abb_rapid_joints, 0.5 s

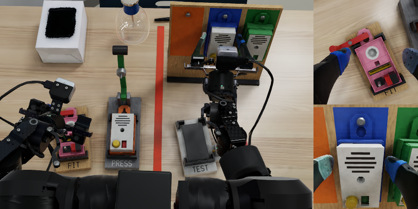R joints 21 9 -21 51 22 -14 29, 463 -147 191, 100 -4 9, -4 -100 -1, 71. L joints -8 -56 41 99 -50 15 33, 292 209 101, 56 -12 -82, -30 -95 -7, 72. Camera -99 -8 1012, 42 1 -91, 2 -100 0
T_ROB_R: MoveAbsJ [20.7,8.6,-21.5,50.7,21.6,-13.6,29.0], vmax, fine, tool0;
T_ROB_R: g_MoveTo 70.9;
T_ROB_L: MoveAbsJ [-8.0,-56.3,41.4,99.3,-50.4,14.7,33.3], vmax, fine, tool0;
T_ROB_L: g_MoveTo 71.9;

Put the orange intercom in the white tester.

T_ROB_R: MoveAbsJ [6.2,12.3,-21.4,68.4,20.8,-18.0,26.8], vmax, fine, tool0;
T_ROB_R: g_MoveTo 71.3;
T_ROB_L: MoveAbsJ [9.8,-20.4,43.0,100.4,-19.5,44.2,27.1], vmax, fine, tool0;
T_ROB_L: g_MoveTo 73.1;
